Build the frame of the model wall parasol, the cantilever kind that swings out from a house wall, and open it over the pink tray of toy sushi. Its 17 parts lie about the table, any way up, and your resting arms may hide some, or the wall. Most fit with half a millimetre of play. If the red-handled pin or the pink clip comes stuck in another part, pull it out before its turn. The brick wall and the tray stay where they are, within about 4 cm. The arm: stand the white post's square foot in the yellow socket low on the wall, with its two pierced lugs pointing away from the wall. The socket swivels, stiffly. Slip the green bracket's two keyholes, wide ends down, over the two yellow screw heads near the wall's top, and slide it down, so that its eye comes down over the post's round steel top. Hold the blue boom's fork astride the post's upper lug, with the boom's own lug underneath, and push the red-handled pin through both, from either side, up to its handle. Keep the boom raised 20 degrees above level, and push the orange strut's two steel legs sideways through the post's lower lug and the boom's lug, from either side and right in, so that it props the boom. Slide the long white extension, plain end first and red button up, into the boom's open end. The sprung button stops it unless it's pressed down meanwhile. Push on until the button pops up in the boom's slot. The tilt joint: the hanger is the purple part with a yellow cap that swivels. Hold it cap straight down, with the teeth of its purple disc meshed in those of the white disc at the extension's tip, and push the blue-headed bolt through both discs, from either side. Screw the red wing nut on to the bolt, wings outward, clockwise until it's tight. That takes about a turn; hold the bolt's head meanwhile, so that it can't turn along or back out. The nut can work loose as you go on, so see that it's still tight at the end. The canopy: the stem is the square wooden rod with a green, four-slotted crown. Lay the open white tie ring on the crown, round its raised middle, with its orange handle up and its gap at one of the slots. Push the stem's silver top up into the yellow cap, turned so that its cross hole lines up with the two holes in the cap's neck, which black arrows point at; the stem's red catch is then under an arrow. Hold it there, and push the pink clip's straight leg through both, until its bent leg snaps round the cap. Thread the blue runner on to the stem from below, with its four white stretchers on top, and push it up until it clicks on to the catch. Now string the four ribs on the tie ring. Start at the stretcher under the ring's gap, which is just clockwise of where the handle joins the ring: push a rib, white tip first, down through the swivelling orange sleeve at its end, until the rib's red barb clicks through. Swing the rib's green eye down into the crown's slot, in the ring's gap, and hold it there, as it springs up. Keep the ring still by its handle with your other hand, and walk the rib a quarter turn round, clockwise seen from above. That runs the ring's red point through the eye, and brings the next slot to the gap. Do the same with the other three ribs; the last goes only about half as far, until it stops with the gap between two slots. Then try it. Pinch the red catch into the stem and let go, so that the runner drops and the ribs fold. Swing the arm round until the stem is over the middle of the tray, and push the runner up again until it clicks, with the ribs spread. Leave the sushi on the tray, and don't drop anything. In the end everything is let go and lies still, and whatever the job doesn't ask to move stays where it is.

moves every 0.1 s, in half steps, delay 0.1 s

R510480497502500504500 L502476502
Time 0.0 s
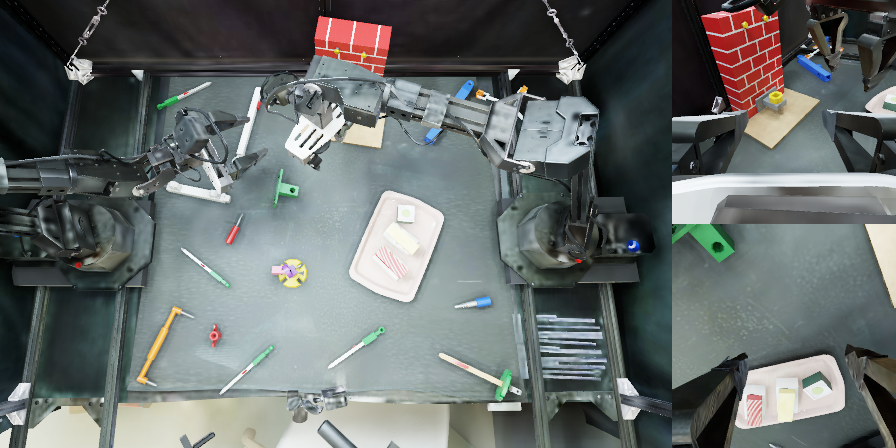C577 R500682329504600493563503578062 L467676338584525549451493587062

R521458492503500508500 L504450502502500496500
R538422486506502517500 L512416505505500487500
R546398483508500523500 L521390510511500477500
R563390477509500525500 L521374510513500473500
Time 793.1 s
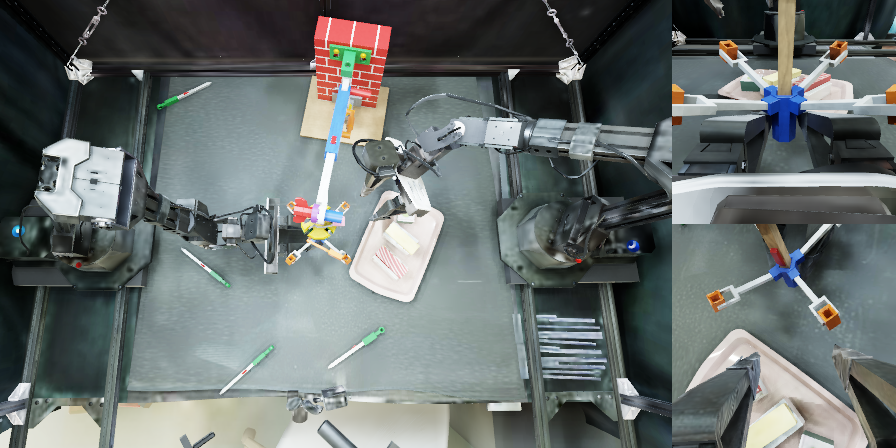C577 R519684303439571466473522594045 L497704294599513500500501600020

R521494506
R521496506
R519496506
R519496506
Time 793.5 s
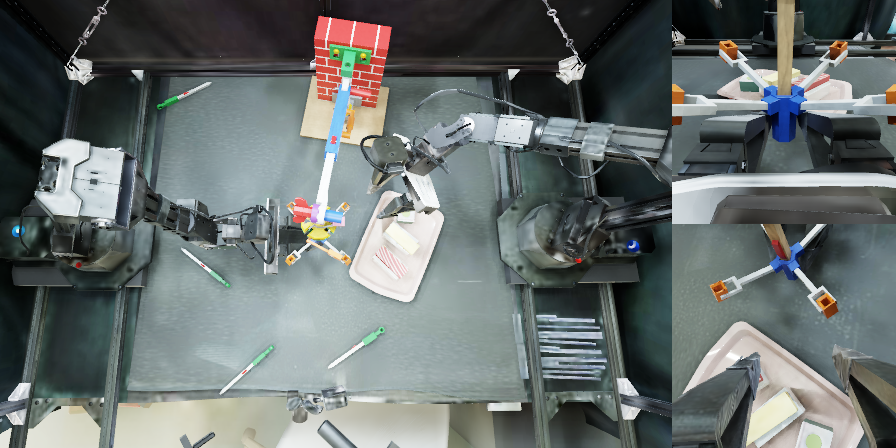C577 R522683304439571466473522594045 L497704293599513500500501600020

R519498506
R517496506
R512500503
R508502503
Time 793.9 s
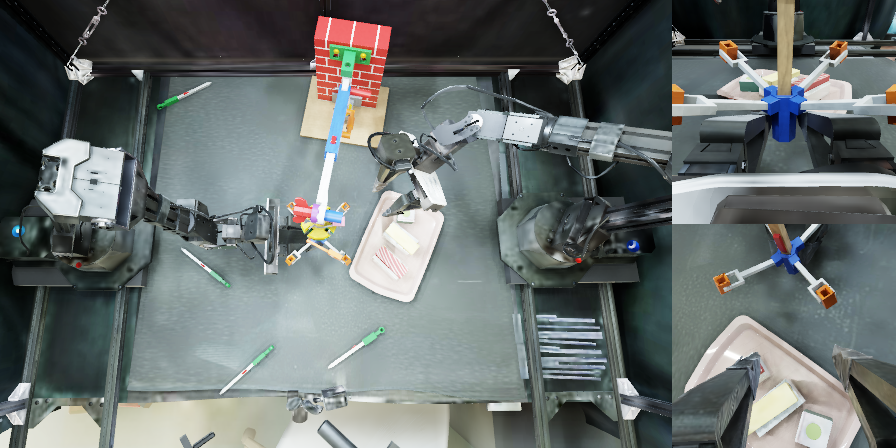C577 R524682304439571466473522594045 L497704293599513500500501600020

R506506503
R506504503
R504504502
R504504502
R504506504
R504504502
R504504502
R502506502
R502504502
R504504502
R502504502
R502504502
R504506502
R502506502
R502504502
R502506502
R504504502
R502504502
R502506502
R502504502
R502504502
R504504502
R504506502
R500502500495504512500
R498500498491506523500
R498500502489510531500
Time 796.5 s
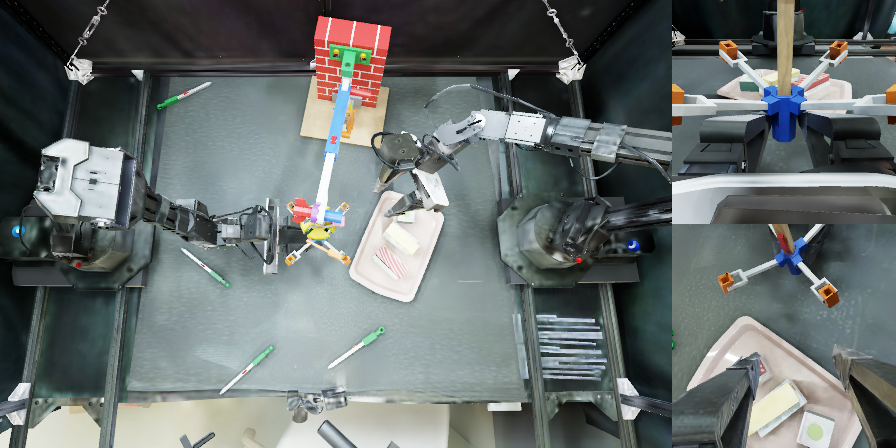C577 R524681303434566464472522593045 L497704293599513500500501600020

R500498504488512533500
R500500504486514533500
R500500502486512533500
R500502502484512533500
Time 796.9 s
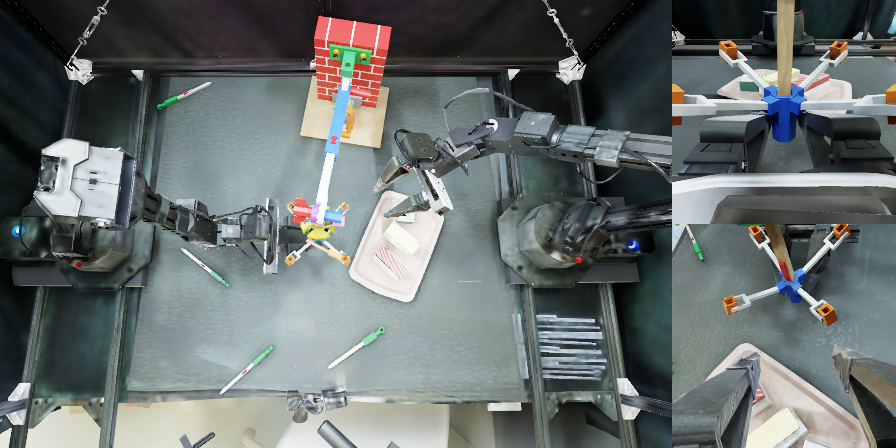C577 R524680304420549465472520594045 L497704293599513500500501600020

R500504504483512530500
R502506502483512530500
R502506502485512531500
R502506504488508519500
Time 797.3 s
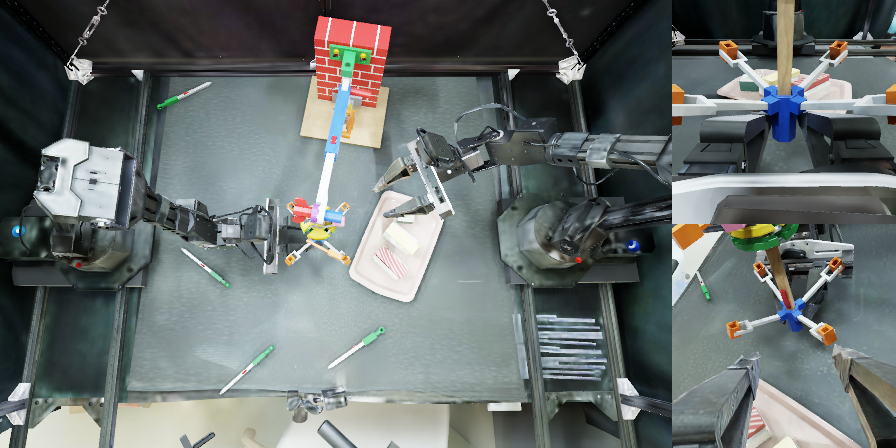C577 R523680303410529467472520594045 L497704293599513500500501600020

R504506502491504509500
R504508504494502501500
R504510500
R504510500
